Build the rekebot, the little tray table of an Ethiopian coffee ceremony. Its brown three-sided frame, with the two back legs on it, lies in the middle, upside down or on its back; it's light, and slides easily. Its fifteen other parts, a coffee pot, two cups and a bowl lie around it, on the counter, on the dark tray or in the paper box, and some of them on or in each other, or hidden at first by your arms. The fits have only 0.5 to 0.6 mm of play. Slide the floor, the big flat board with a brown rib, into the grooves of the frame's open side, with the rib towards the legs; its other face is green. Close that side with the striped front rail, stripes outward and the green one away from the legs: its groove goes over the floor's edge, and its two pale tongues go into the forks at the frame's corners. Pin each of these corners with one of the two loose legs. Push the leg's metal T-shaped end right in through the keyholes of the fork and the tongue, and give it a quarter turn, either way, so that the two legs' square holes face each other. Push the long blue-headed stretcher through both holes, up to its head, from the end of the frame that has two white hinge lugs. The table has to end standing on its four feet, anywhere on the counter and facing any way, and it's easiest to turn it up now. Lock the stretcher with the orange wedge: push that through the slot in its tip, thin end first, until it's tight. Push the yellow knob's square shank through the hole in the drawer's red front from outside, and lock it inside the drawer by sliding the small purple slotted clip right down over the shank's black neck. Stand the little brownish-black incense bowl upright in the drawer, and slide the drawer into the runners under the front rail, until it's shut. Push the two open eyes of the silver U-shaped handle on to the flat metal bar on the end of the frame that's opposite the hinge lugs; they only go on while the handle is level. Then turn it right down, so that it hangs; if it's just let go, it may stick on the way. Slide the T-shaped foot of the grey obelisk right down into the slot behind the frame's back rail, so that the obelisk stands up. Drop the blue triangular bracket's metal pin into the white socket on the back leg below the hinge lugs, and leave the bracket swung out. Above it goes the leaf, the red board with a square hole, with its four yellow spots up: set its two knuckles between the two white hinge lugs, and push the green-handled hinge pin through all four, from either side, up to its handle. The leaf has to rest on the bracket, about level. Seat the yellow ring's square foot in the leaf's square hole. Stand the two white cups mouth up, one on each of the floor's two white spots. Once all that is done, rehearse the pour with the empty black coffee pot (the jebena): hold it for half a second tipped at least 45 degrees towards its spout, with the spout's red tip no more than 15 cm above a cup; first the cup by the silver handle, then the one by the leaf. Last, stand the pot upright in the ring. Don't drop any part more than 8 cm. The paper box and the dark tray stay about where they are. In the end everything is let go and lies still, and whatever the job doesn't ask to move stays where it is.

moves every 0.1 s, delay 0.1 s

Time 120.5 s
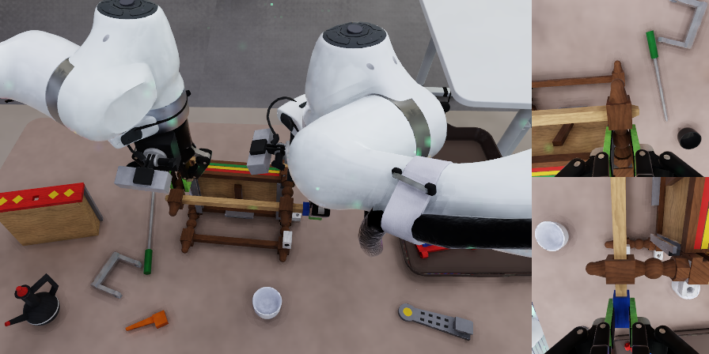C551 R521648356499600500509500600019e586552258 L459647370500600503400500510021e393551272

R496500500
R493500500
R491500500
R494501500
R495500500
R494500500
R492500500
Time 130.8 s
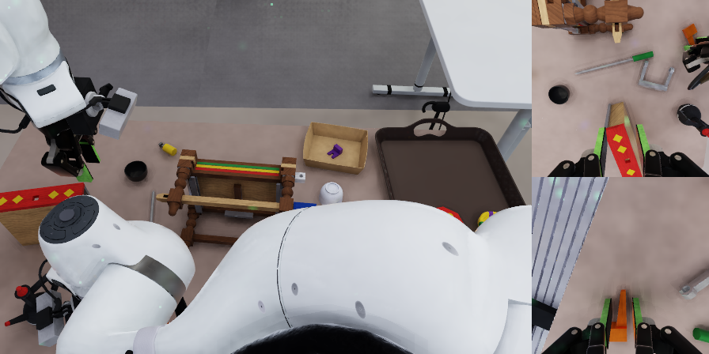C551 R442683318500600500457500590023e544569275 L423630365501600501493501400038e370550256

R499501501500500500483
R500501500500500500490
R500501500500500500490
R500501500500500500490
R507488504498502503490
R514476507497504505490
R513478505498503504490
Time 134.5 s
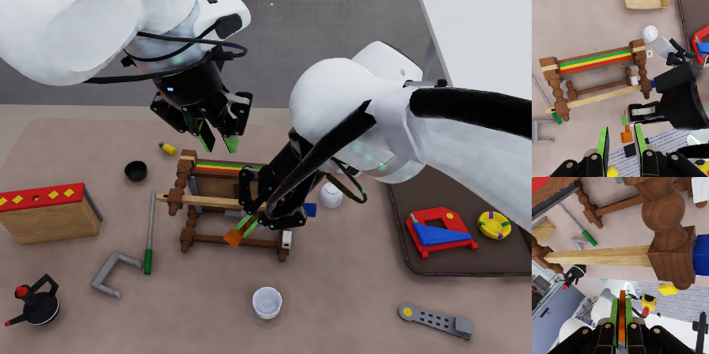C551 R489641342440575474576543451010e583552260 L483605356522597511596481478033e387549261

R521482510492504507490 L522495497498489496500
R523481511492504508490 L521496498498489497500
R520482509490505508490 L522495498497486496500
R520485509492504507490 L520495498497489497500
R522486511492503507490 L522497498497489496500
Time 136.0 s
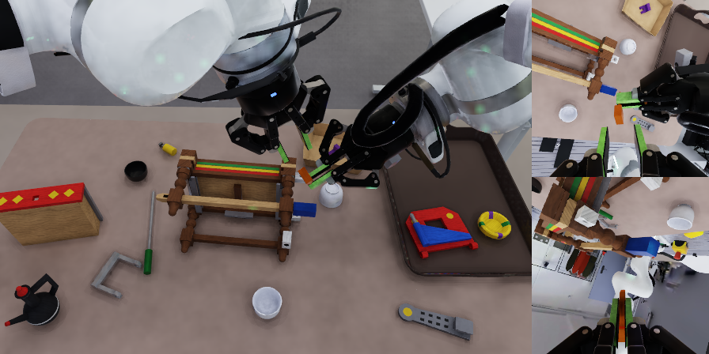C551 R516627356416540463551535421010e586554271 L509604353531594514588466534033e397551267

R502497502497501503490 L506505500499498499500
R502496501497500503490 L506505500
R503498502497500503490 L507506500499498499500
R503498502498500502490 L506505500
R501497501 L504502500
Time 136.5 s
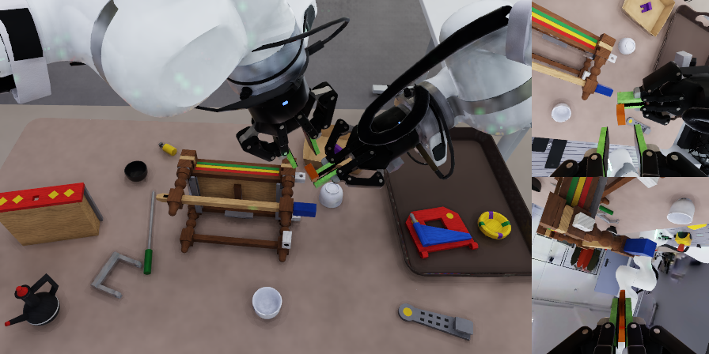C551 R518627357414535462549532419010e586555274 L512607353531594514586466537033e398551268

R499496500
R499497499
R499497499
R499497499
R499498500
hold
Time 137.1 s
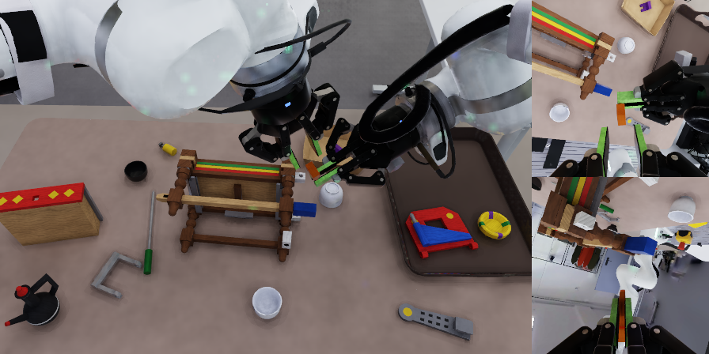C551 R518626357414534462549532419010e586555274 L513607353531594514586466538033e399551268

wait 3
L503508502501499500500
L505515503
L505514503
L503510502501499501500
L502507502
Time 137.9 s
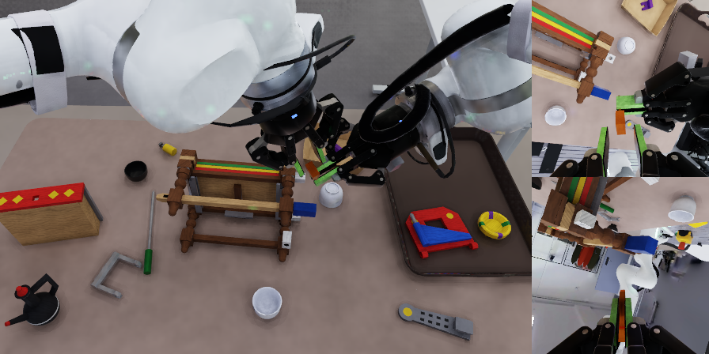C551 R518626357414534462549532419010e586555274 L514612354531594515586466538033e400552269

L503510502
L503510503
L501505502
L501504501
L502505501
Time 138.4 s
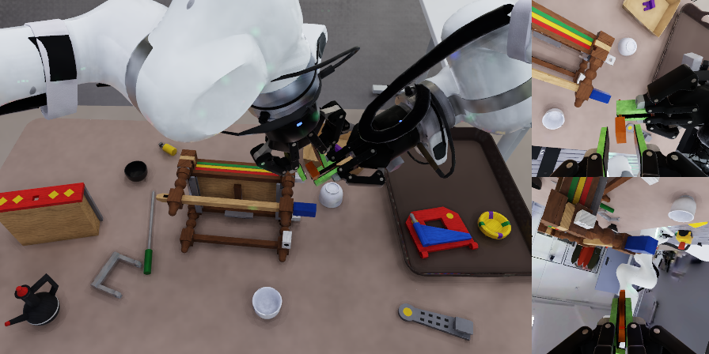C551 R518626357414534462549532419010e586555274 L516615354530594515586466539033e402552270

L502508502
L502508502
L501504501502499500466
L500501501502499500466
L499500500501500500469
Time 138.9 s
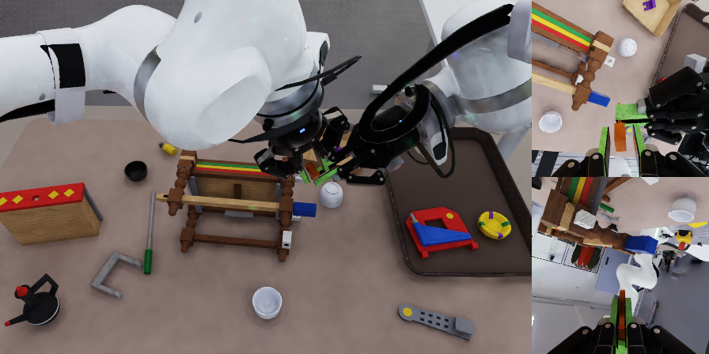C551 R518626357414534462549532419010e586555274 L517618355530594516585466539020e402553271

L498500500500500500479
L499500501500500500487
L499500501500500500487
R500500499500500500516 L500500501500500500487
R501500499500500500516
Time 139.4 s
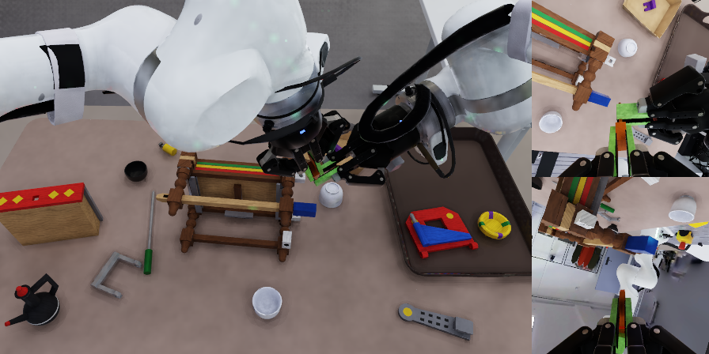C551 R518626357414534462549532419010e586555274 L517618355530594516586466539012e402552271

R501500499500500500516
R501500501500500500507
hold
hold
hold
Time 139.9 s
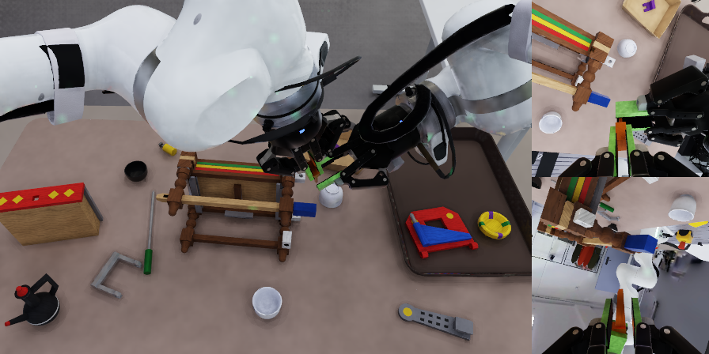C551 R518626357414534462549532419026e586555274 L517618355530594516586466539012e402553271

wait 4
R509497504
R517493508
R523486510
R521482509
R508485510505499497531 L485496500497495498490
R498490512510498494531 L471492501494489497490
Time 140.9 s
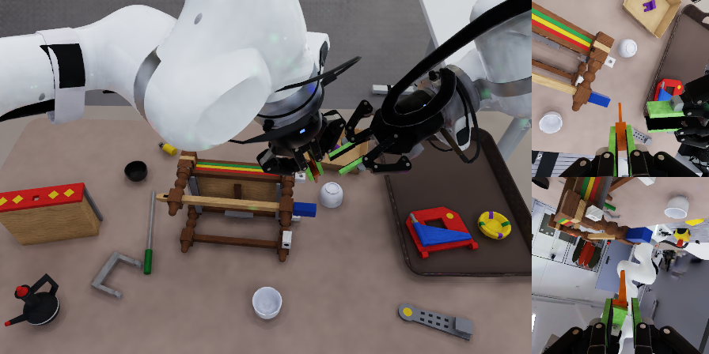C551 R527620361414535462549533419027e587555275 L516618355530594516585466541012e402552270

R493496507508499495529 L473493500496492498490
R489500505508499494519 L476498499496492498490
R487505506511498493509 L474505500493488498490
R485502504509498494500 L475503503495491498490
R485502503508499495500 L475500501496492498490
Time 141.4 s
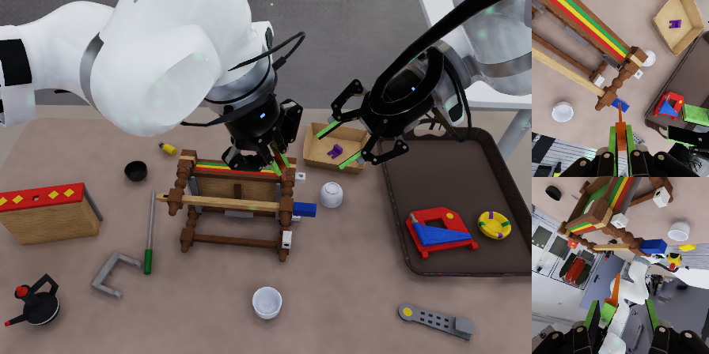C551 R522619365421550466556541428056e586555273 L502617357531594512574468560012e395550267

R488507507511498494500 L474503499494488498490
R487505504509498494500 L475505502495491499490
R484504503508498494500 L475502502495492498490
R487507506510497493500 L474503500493488498490
R487505505508498494500 L475504502495491498490
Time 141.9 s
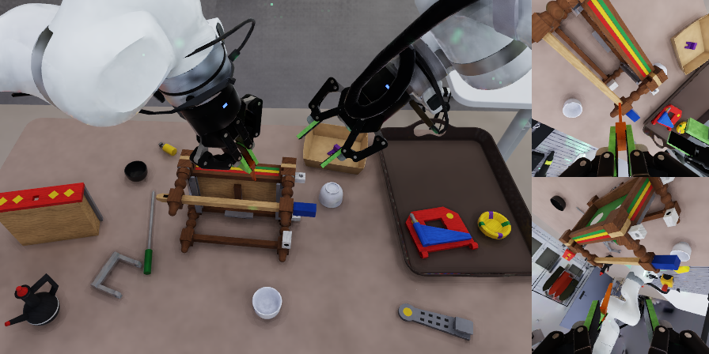C551 R516622368428564472564545438056e584554271 L490618358532594508560473575012e389549263

R484505504508498494500 L475502501495491498490
R488508507511496493500 L474504500493488498490
R487506504508497494500 L476505502495492499490
R492502500516483503500 L476502500495492499490
R504500502527468511500 L474504499493488499490
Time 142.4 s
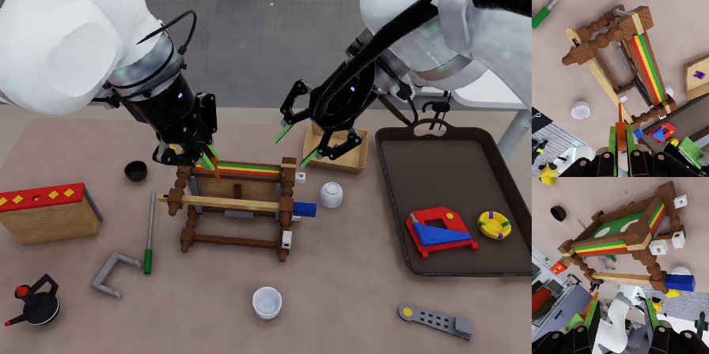C551 R508625370437575478574549454056e582554270 L476619360533594504544481587012e384549260

R503500501519478508500 L475504502495491499490
R498500499519478507500 L475503501496491499490
R498499499529467510500 L475504500493488499490
R500499499519478508500 L476504502495491499490
R501500499519478508500 L476504502495492499490
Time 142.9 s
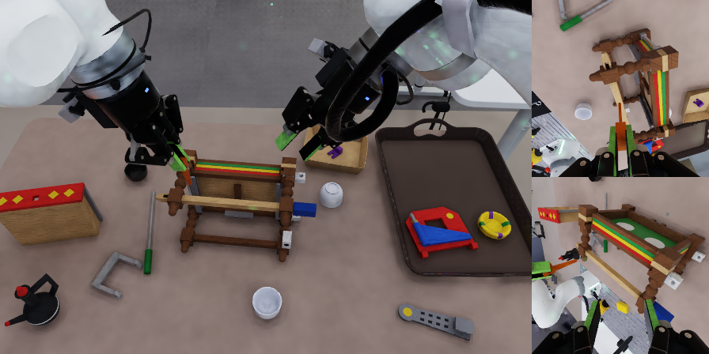C551 R509625371437575478571567524056e582554270 L461621362534594500524492597012e380549258

R500500499528466511500 L475508499493488500490
R499499499519478507500 L477508501495492500490
R500499499520477508500 L487511500498496499490
R500499500530465511500 L495516498498496500490
R491505502524474503500 L494515501499497500490
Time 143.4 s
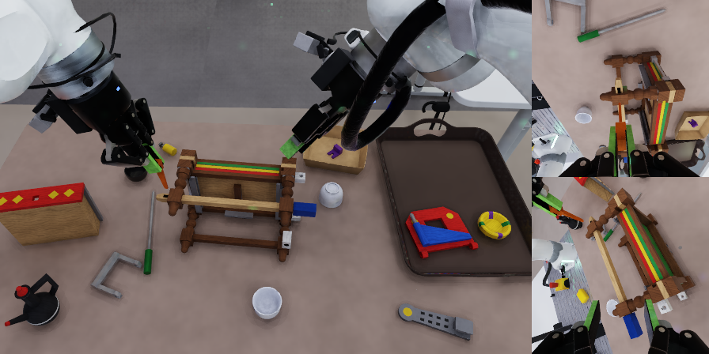C551 R509625371437575479537553577056e582554270 L453625362534594497512499599012e379549257

R482510506516489493500 L497504502
R474512509514494488500 L501498500
R475511509513494489500
R481511511512494489500
R479511510511494489500
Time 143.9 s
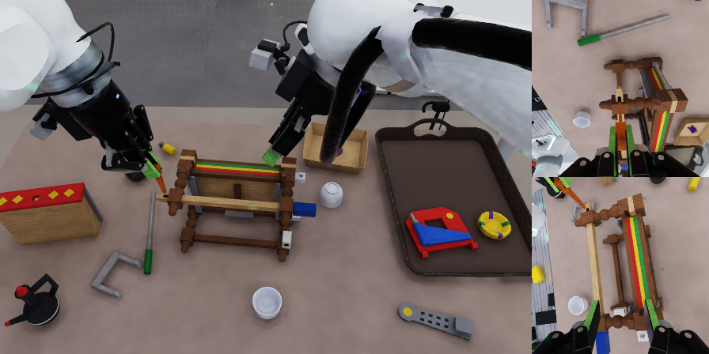C551 R500630374453587489521523595056e578555271 L452628362534594497510500599012e379549257

R478510508510494489500
R482509508509495491500
R487507507507496493500
R490506504505497495500
R492507503503499497500
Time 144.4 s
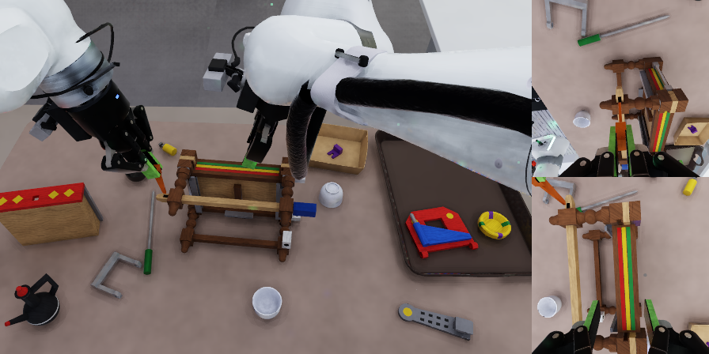C551 R491636378469595499513506599056e573557275 L452628362534594497510500600012e379549257

R494507502502500498500
R495506502502499498500
R494504501
R494504502502499499500
R495505502502499498500
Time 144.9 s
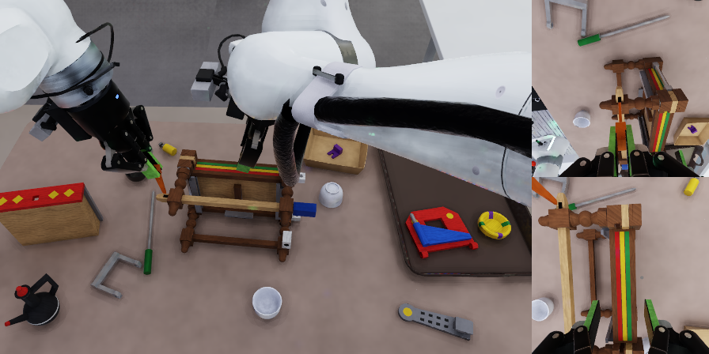C551 R489639379473596501510502599056e571558277 L452628362534594497510499600012e379549257

R495503501
R497500500
hold
hold
hold
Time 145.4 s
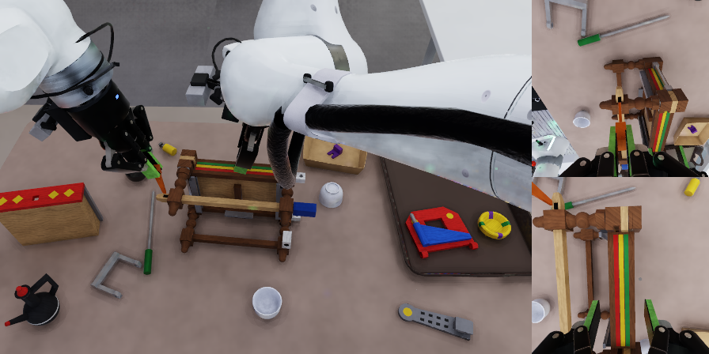C551 R488640380475597502510501600056e570559278 L452628362534594497510499600012e379549257

R497506500
R496513500
R495516500
R495511501
R496506500
R497506500
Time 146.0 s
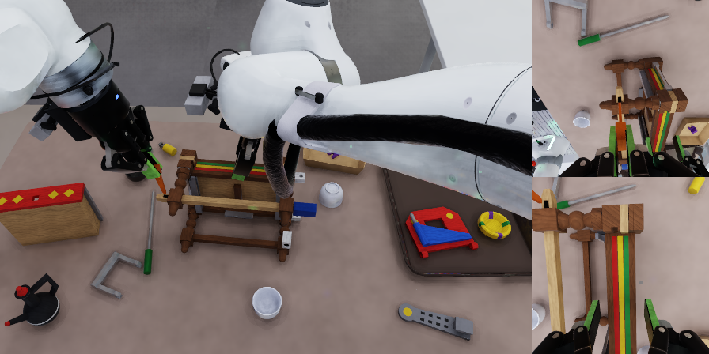C551 R486645380475597502510500599056e569560279 L452628362534594497510499600012e379549257

R497508500
R496507501
R496507500
R497505500
R498503500501500501460
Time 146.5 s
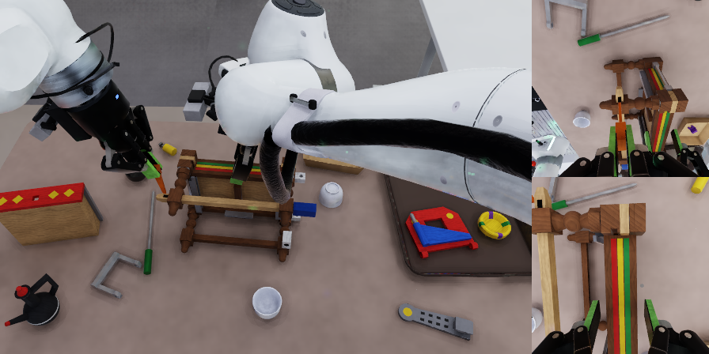C551 R485649380475597502510501599056e568560280 L452628362534594497510499600012e379549257

R499500500501500501460
R499500499500500500460
R499499499500500500460
R499499500500500500464
R499500500500500500464
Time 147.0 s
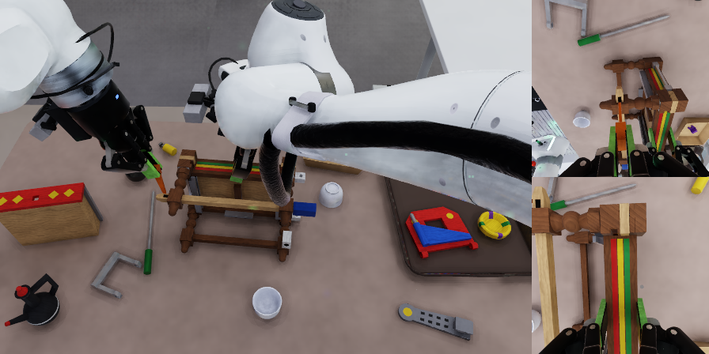C551 R485649380474597503510500599036e568560280 L452628362534594497510499600012e379549257

R499500500500500500464
L500502500
L500504499501499499490
L500505499
L500505499501499498490
L500503500
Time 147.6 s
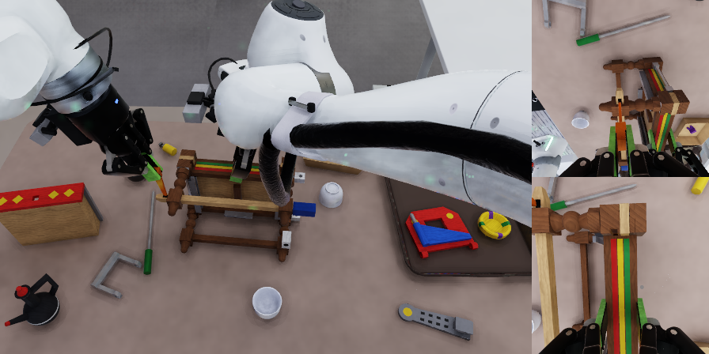C551 R485649380474597503510500599036e568560280 L452630362536593499509498600012e378549256

L500503499
L499501499
hold
L500500501
L500501502
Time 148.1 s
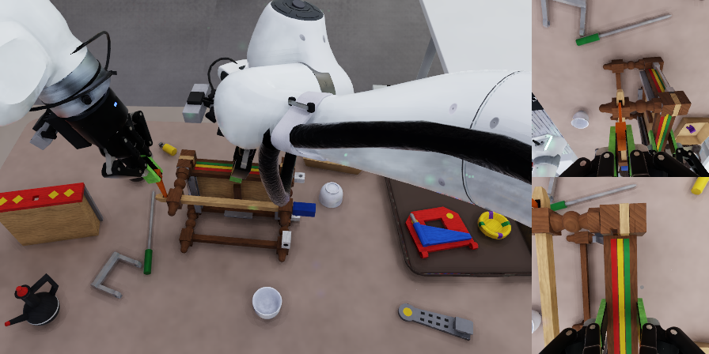C551 R485649380474597503510500599036e568560280 L452630362536593499509498600012e378549256

L501501502
L501501502
L502500501
L502500500
hold
L501501499
L500501499
L499501500
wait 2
L500501500
hold
L501503500
L501504501
L501505501
L501505501
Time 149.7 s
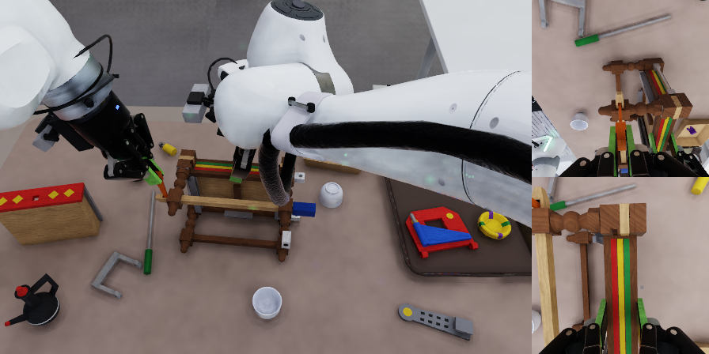C551 R485649380474597503510500599036e568560280 L452632362536593499509498600012e378549256

L501503500
hold
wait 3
L500504500
L500509500
L501513500
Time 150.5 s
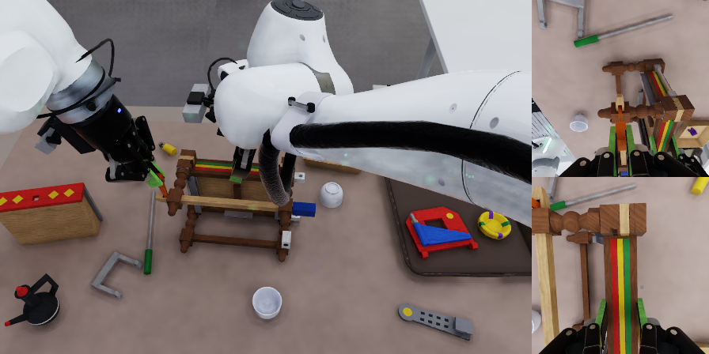C551 R485649380474597503510500599036e568560280 L452634362536593499509498600012e378549257

L501513500
L501511500
L501511500
L501511500
L501509500
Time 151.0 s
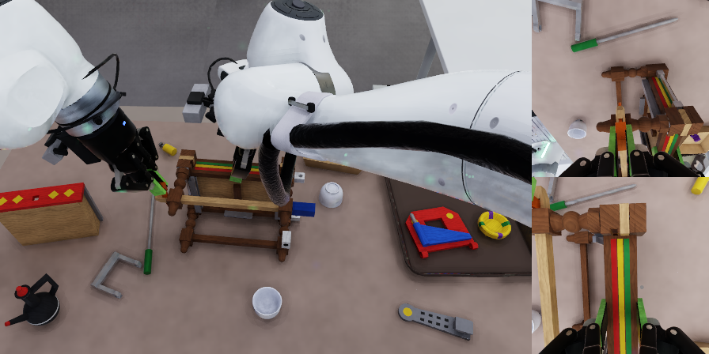C551 R485649380474597503510500599036e568560280 L452640362536593499509498600012e379549258

L501508500
L501508500
L501509500
L501511500
L501510500
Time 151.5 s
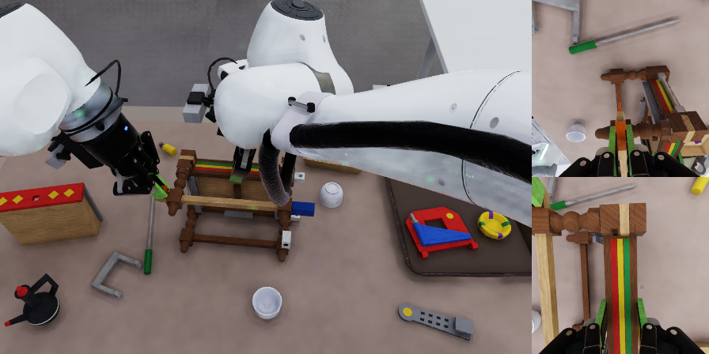C551 R485649380474597503510500599036e568560280 L452642362537593499509498600012e380549259

L501509499
L501509499
L501508499
L501508499
L501508499
L501508499
L501508499
L501508499
L501508499
L501508499
L501508499
L501508499
L501508499
L501505499
L500501499
L500501499499501501516
L500501499499501501516
L500502499499500501516
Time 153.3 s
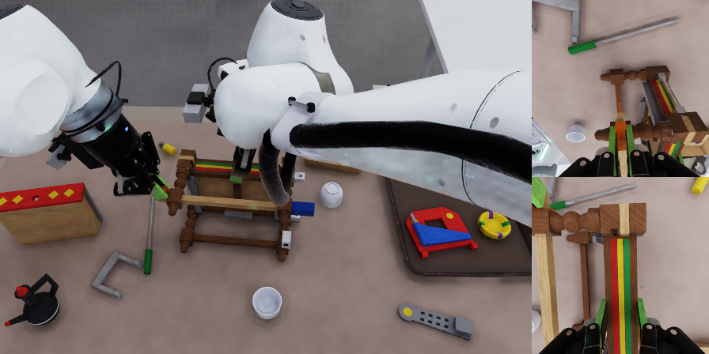C551 R485649380474597503510500599036e568560280 L453643362536593499509498600016e380549259

L499501501500500500508
L499500501
hold
hold
hold
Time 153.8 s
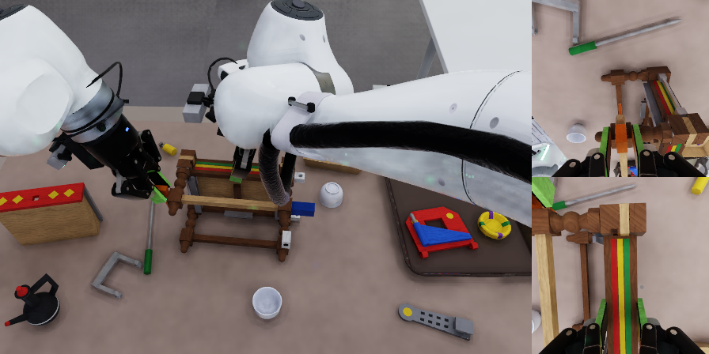C551 R485649380474597503510500599036e568560279 L452643362536593498509498600028e380549259

R500487499505501498490 L498495500
R500474497511502496490 L496489500
R500469493516504495490 L493483499
R502475491517504494490 L491481499
R503486495518504494490 L485479499502505502500
R501487496519504494490 L480476499504511503500
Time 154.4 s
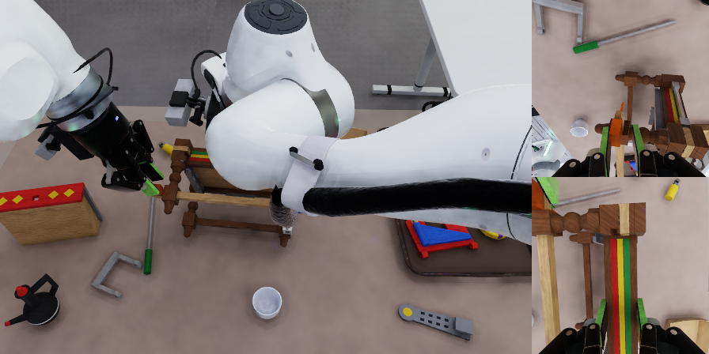C551 R484639378483595526513476596036e572556270 L450636362536593498511498599028e378549257

R502487495519504494490 L477481497505515503500
R502488494519504494490 L477489497506517504500
R502492496519504495490 L478496498506517504500
R502493496519504495490 L478494497505517504500
R502494496519504495490 L477494497505517503500
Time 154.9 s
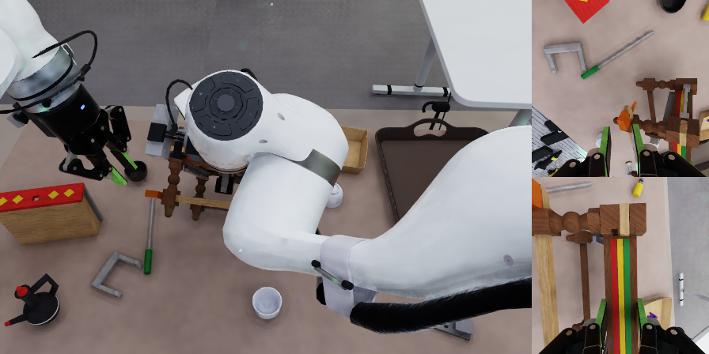C551 R484635375496583556514445582036e575554264 L439629362529596499539489591028e374549253

R501494496520504495490 L478494497505517503500
R502496496520504495490 L480503497505516503500
R502498496520504495490 L481512497504515504500
R501499497520504495490 L490511499502508502500
R500500497520503496490 L498503500
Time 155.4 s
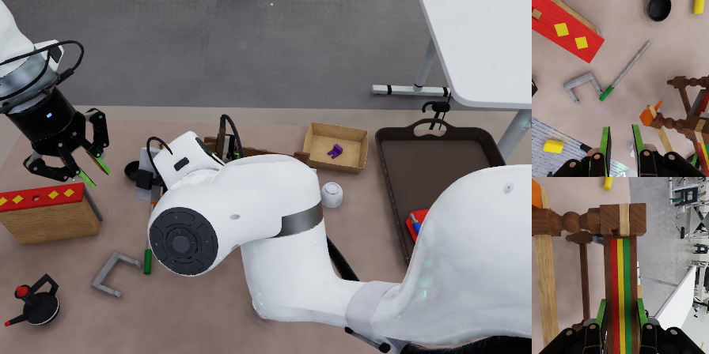C551 R483635372507559580512420558036e573554262 L428630361523597499564486575028e371550250

R500503496520503496490 L501498500
R501503497520503496490
R500506497521504495490
R499508497521503496490
R499510496519503496490
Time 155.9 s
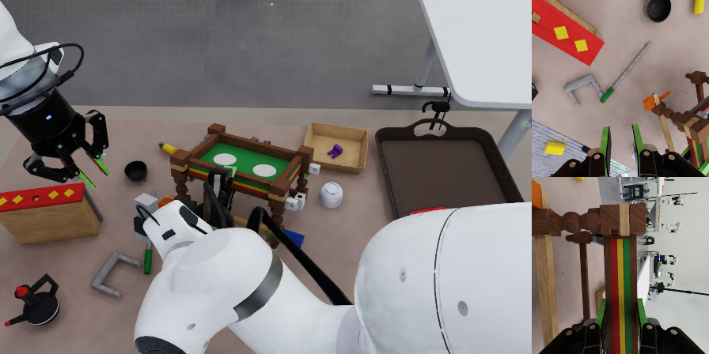C551 R483641369515528595506404528036e565556265 L428630361523597499565485575028e370550250

R499509497516502497490
R500505499513502498490
R500499500508501499490
R500499501505501499490
R500497501505500499490
